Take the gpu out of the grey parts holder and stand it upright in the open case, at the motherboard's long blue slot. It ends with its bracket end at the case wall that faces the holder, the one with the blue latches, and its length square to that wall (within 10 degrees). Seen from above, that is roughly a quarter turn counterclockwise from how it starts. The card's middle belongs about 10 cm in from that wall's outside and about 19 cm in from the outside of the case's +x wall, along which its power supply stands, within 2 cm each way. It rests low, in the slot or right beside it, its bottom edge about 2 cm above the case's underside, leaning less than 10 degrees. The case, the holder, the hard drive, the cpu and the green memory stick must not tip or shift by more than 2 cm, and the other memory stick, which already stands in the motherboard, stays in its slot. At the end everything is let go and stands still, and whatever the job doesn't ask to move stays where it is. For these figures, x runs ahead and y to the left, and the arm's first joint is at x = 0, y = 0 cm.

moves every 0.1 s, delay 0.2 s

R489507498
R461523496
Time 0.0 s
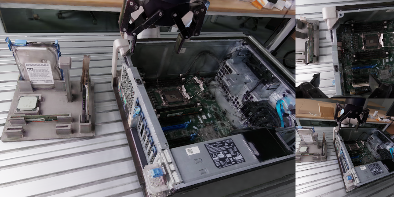C547 R514564340499600502598500521089

R427542497
R408554504499501499500
R412552512
R438537513
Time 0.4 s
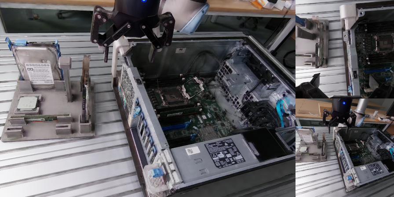C547 R493577340499600502598500520089

R471517508
R493504502
hold
hold
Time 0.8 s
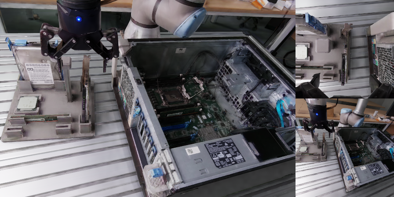C547 R477586343500600501598500520089

hold
R500506500499500500460
R500512500499500500460
R500517500500500500460
R500517500500500500460
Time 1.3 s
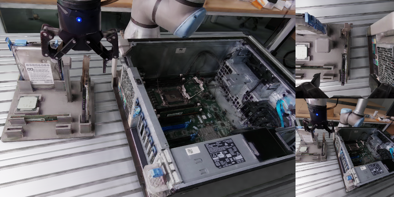C547 R478588343500600500598500520071

R500517500500500500475
R501516501500500500484
R500516500
R500515501
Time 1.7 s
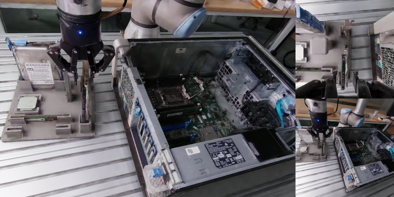C547 R478594343500600500598500520031

R500515500
R501516500
R500517500
R501517500
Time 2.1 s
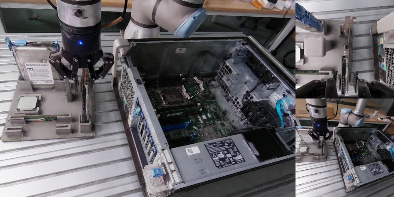C547 R477599343500600500598500520031

R500516501
R500516500
R500516501
R500512500
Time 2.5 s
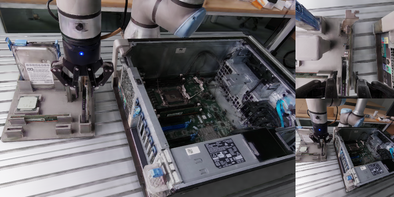C547 R478605343500600500598500520031

R500507501
R500503500500500500469
R500501500500500500469
R500501500500500500470
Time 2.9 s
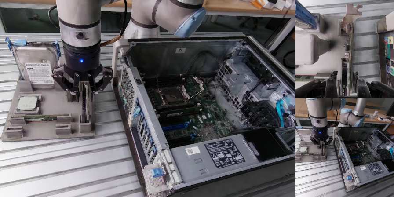C547 R478608343500600500598500520029

R500500500500500500484
R500500500500500500484
R500500500500500500484
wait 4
R500497500
R500493500
R500483500
R500475500
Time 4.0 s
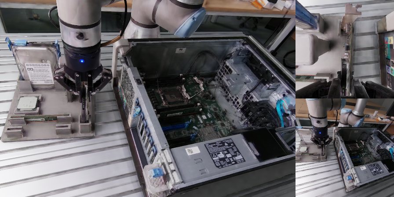C547 R478608343500600500598500520015

R501462499
R502453499
R506446498
R510445498
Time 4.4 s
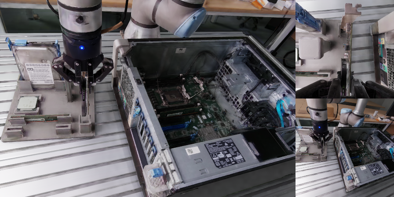C547 R478596343500600500598500520015

R513445498
R513446498
R513451498
R512456498
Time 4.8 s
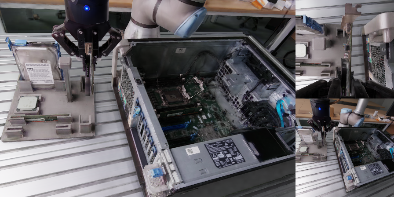C547 R482576343500600500598500520015

R507474499
R503488499
hold
hold
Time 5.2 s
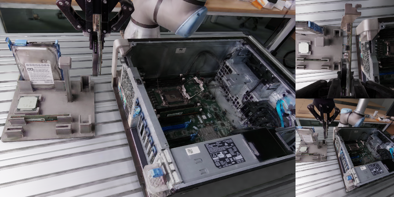C547 R485565342500600500598500520015

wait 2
R502500499500498500490
R507500497500493500490
R516500494500486500490
R524500490500479500490
R532500488500472500490
R538500487500467500490
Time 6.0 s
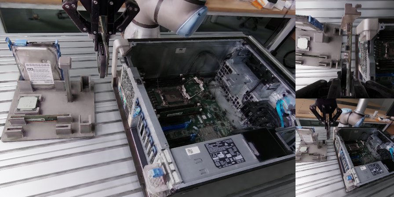C547 R490565340500600500594500534015

R543500488500462500490
R547500489500460500490
R550500490500457500490
R553500492500457500490
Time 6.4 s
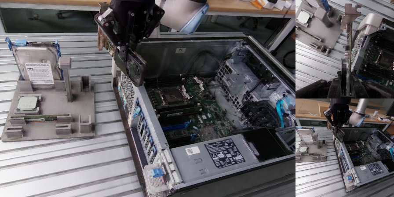C547 R505565336500600500569500572015

R553500494500457500490
R552500497500458500490
R549500499500460500490
R545500501500463500490
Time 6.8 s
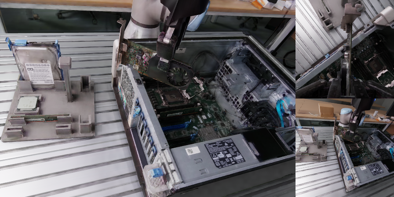C547 R525565333500600500521500598015

R540500502500468500490
R533500503500474500490
R525500503500481500490
R515500502500488500490
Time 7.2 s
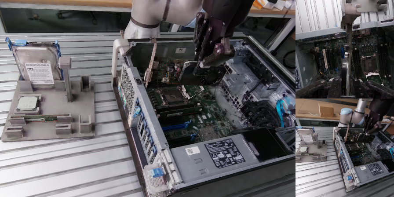C547 R540565334500600500479500598015

R506500501500494500490
hold
hold
hold
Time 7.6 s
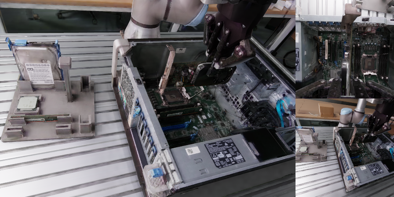C547 R544565335500600500468500595015

hold
R500509498
R499530495
R499557493
R499576496
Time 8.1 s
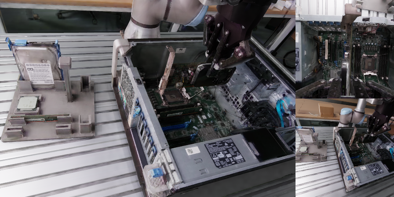C547 R544568334500600500468500595015

R499580501
R499570506
R499547507
R499522504
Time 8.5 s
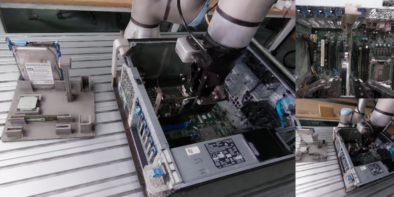C547 R544596334500600500468500595015

R499506501
hold
hold
hold
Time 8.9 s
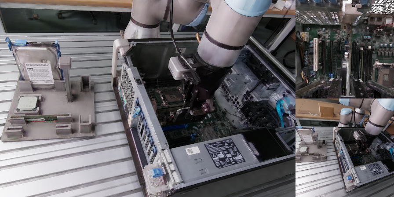C547 R544601335500600500468500595015

R497503499
R494504498501501501490
R495504498
R496503498
R496504498
R496503498
